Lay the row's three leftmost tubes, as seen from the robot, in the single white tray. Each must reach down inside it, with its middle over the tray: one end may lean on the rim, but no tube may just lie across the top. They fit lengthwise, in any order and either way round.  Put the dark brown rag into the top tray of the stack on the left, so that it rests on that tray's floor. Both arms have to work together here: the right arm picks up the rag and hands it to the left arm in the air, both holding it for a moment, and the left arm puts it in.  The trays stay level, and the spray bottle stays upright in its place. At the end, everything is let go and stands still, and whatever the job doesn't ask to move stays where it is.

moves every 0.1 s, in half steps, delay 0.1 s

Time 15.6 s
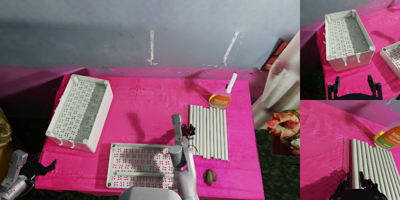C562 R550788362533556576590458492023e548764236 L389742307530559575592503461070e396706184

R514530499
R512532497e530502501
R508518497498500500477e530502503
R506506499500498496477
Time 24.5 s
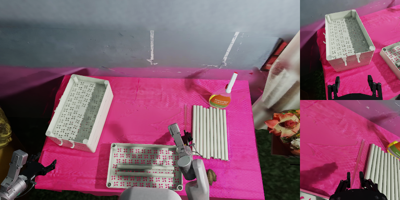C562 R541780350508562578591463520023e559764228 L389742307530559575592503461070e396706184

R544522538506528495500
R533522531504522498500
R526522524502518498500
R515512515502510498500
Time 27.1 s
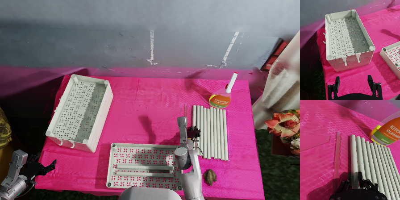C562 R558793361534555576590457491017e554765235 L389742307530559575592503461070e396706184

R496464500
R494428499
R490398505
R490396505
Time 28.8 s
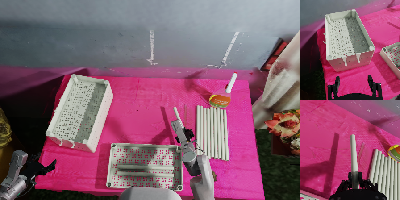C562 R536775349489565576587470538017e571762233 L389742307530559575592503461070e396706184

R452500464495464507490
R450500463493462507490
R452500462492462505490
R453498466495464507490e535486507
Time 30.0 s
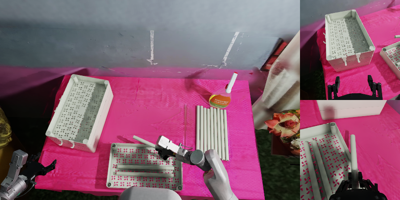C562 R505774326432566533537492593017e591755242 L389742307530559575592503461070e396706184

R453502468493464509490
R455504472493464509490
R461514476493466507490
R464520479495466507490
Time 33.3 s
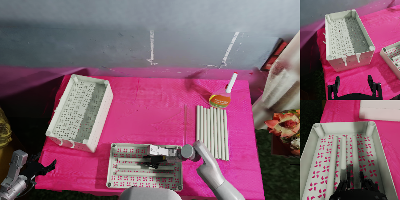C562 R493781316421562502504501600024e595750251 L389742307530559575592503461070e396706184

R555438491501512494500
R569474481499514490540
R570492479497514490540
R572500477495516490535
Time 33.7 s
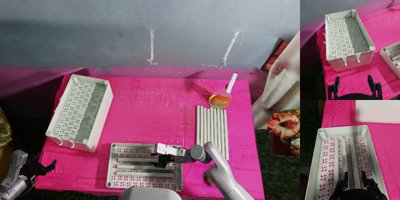C562 R506775313425566510514501599058e602745245 L389742307530559575592503461070e396706184

R574500477495516490516
R572500477495516490506e547460447
R572500477497516490500
R574500475497514488500
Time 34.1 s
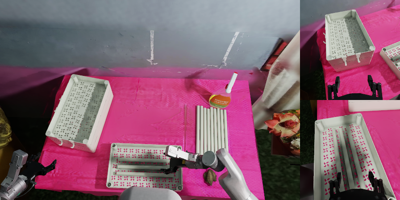C562 R520774310431571516525502597069e610738235 L389742307530559575592503461070e396706184

R574502473495514488500
R572502475495516490500
R572502475495516490500
R572504473493516491500
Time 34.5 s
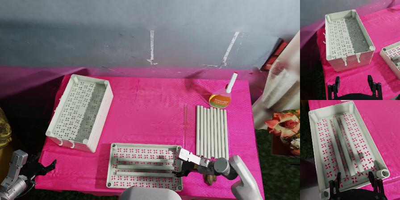C562 R533773307437574522535502594069e615731226 L389742307530559575592503461070e396706184

R572504473493514491500
R572510471495514488500
R570512471495516490500
R567516469493516491500e486484437
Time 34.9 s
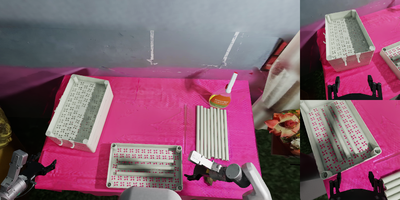C562 R549774302446580527546501589069e616724213 L389742307530559575592503461070e396706184

R566520471493514493500
R564522476495514492500
R566526475495514492500
R560526476495514494500
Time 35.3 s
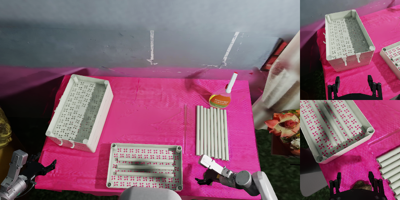C562 R560778299452583529553500585069e613722204 L389742307530559575592503461070e396706184

R550524481496512496500
R541520484496508496500
R523512492498504496500
R519510492498504498500
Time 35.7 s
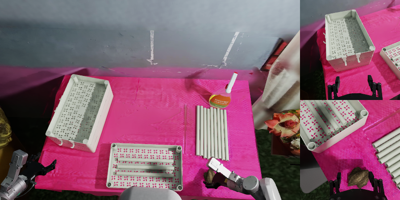C562 R568782296457585530558501582069e611720198 L389742307530559575592503461070e396706184

R520508494500504498500
R522510494500506498500
R516508494
R514506495498504498500
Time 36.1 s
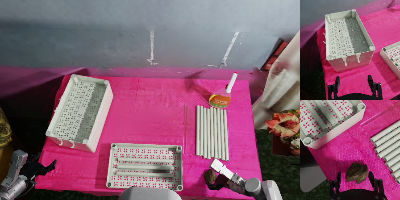C562 R572783295459585531560500580069e610720196 L389742307530559575592503461070e396706184

R514504497
R514504497
R514506497500502498500
R510504497
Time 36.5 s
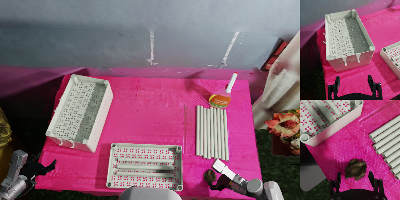C562 R574784294460586531561500579069e609719195 L389742307530559575592503461070e396706184

R506502497
hold
hold
hold
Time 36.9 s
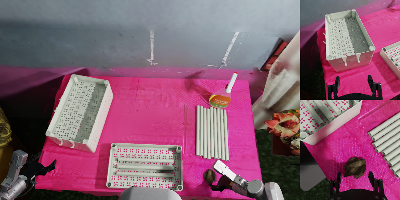C562 R575785294461586532563500578069e609721196 L389742307530559575592503461070e396706184

hold
R489512513500508500500
R478524526500516502500
R476536522500510502500
R485542513502504502500
R495536507
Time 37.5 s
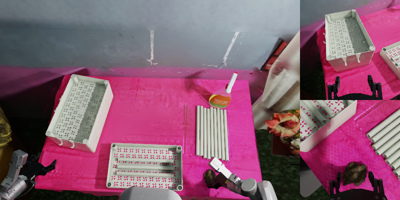C562 R572792297462586535567500574069e608723197 L389742307530559575592503461070e396706184

R496524502
R498510502500500500460
R500504502500500500460
R500500502500500500460
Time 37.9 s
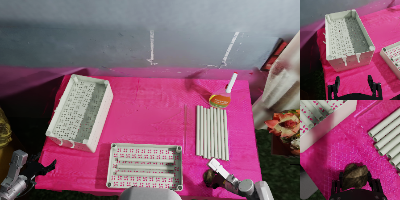C562 R572795298462586535568500574054e608725198 L389742307530559575592503461070e396706184

R500500500500500500460
R500500500500500500460
R500500500500500500460
R488462505
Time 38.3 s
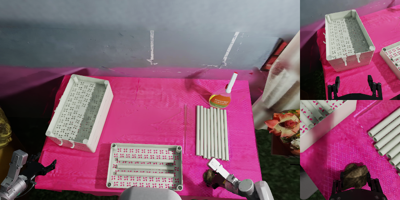C562 R572795298462586535568500574054e608724198 L389742307530559575592503461070e396706184

R479424510
R469402515
R471402515
R481440512
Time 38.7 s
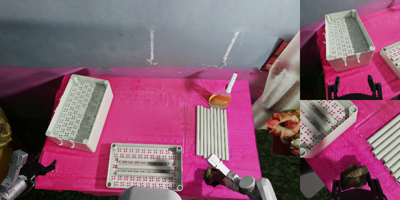C562 R567779299462586534568501573054e610724199 L389742307530559575592503461070e396706184

R493478509
R498496502
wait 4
L500500504500502502500e496500502
L500502516501506508500e485498512
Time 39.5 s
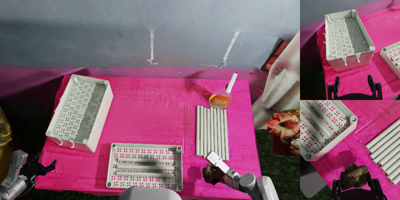C562 R567776300462586535568500574054e611723201 L389742308529560575592504461070e394706185

L502502536504512518500e468494527
L507502556507518525500e454490541
L517500571509526531500e443488558
L528498586512532537500e435484573
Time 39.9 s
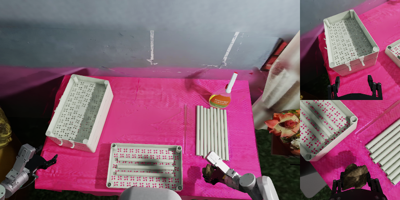C562 R566776300462586535568500574054e611723201 L390742318528561574585521451070e387705192

L542494600516538541500e432482589
L565488610520544544500e434482605
L590484616524548544500e439480618
L618480615526554542500e448480630
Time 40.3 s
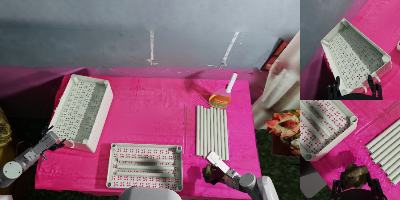C562 R566776300462586535568500574054e611723201 L401739339530559575556553436070e376701211

L643480607530558539500e459480639
L666478594534562535500e474482643
L686482572533564531500e488482644
L700482551533564527500e502484642
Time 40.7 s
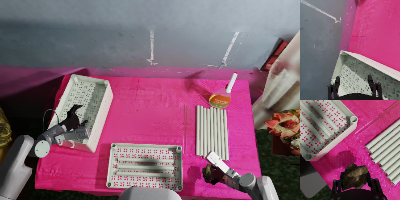C562 R566776300462586535568500574054e611723201 L432734359546551572511578438070e370698238

L708486526532566523500e515488637
L703490502532564519500e527490628
L689492482527560513500e533490613
L672496467523554510500e538494601
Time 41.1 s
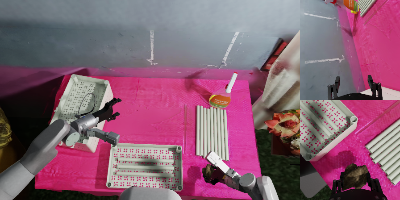C562 R566776300462586535568500574054e611723201 L472731361569544557476589461070e373695263

L647500460521546508500e538496585
L620502456517538506500e535498567
L587504463510530503500e529498549
L550504477506518501500e517498528
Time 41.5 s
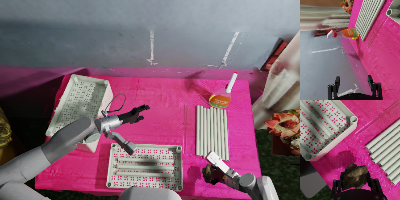C562 R566776300462586535568500574054e611723201 L496730353581541542464591481070e379695276

L519504492502506502500e507500511
L506500497
L502500500
hold
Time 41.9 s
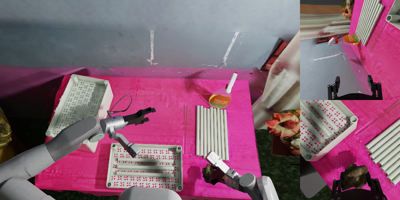C562 R566776300462586535568500574054e612724203 L498731352582541540463591483070e381695279

hold
R482488518503492506490
R463474536503484510490
R458466548505482510490
R459464552507482509490
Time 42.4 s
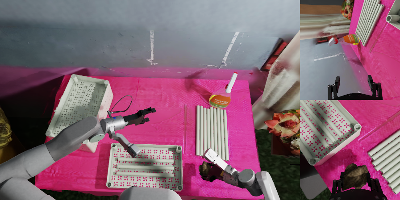C562 R560772305454583532561503579054e614724209 L499731352582541540463591483070e381695279

R459464552507482509490
R459464554505482510490
R461464554507482509490
R461462556507482509490
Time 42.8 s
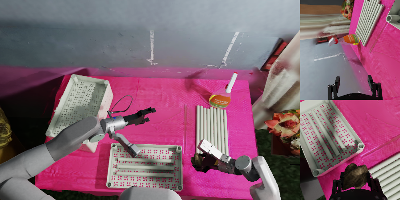C562 R550765315443578526549506587053e619724226 L499731352582541540463591483070e381695279

R459462554507482509490
R459458558509482509490
R457458556507482511490
R457458556507482511490
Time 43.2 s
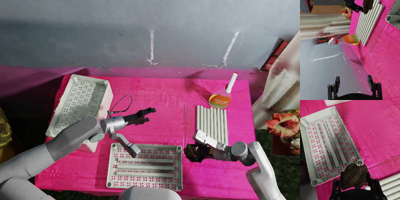C562 R542760322435573521538507592053e619725239 L499731352582541540463591483070e381695279

R455458557507482511490e487504578
R455458557507482513490e485498578
R457460556507482511490
R455460555507482511490
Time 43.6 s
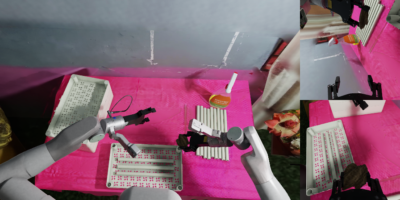C562 R534753332427567514525507597053e615726254 L499731352582541540463591483070e381695279

R451460553507482511490
R453462553507484511490e475484573
R453462551505482512490e477474571
R457462552505482510490
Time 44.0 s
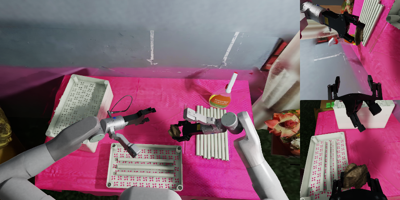C562 R524745342420559505510505599053e608726269 L499731352582541540463591483070e381695279

R451460551505482512490
R448462547507482513490
R443466538505484512490e464470560
R439468532503486510490e467464555
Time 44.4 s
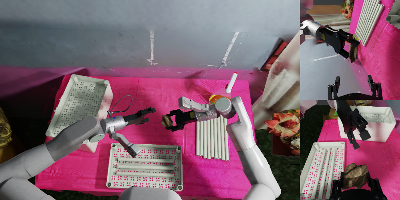C562 R513738350415552497498502600053e601723281 L499731352582541540463591483070e381695279

R444474522504490504490
R447476511502494502490
R454484502
R474494503e499476512
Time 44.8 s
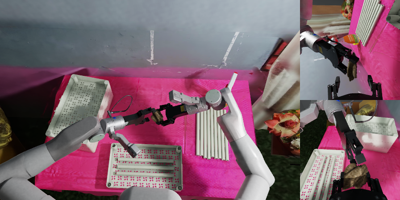C562 R504734352414550494494501600053e597718287 L499731352582541540463591483070e381695279

R478496500502498502490e505472510
R484496502
R482494500
R480496498
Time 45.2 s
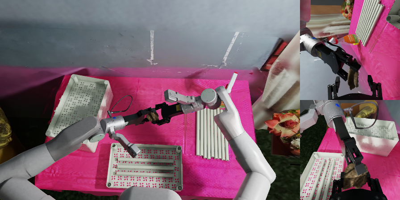C562 R501733352414550494493500600053e597715289 L499731352582541540463591483070e381695279

R482498498e499480508
R484498498500498500490e501476508
R490498501
R490496503
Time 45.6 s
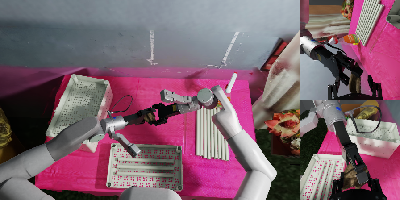C562 R498732352414550493492500600053e596713290 L499731352582541540463591483070e381695279

R490498501
R494500501
R496502500e502490504
Re502490502
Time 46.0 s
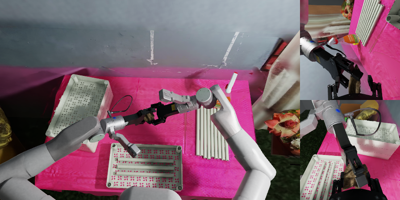C562 R496732351414550493492500600053e596712291 L499731352582541540463591483070e381695279

hold
hold
hold
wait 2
L500500500500500500460
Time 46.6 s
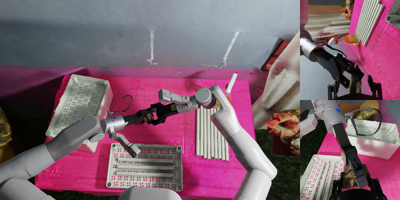C562 R496732352414550493492500600053e596712291 L499731352582541540463591483065e381695279

L500500500500500500460
L500500500500500500460
L500500500500500500461
L500496500500500498472
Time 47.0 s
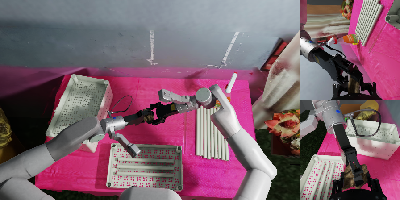C562 R496732352414550493492500600053e596712291 L498732352582541540463591482020e381695279

L500496500500500498481
L500496500500500498481
L500496500500500500481
L500496500
L500496500
L500496500
L500494500
L502496500
L502496500
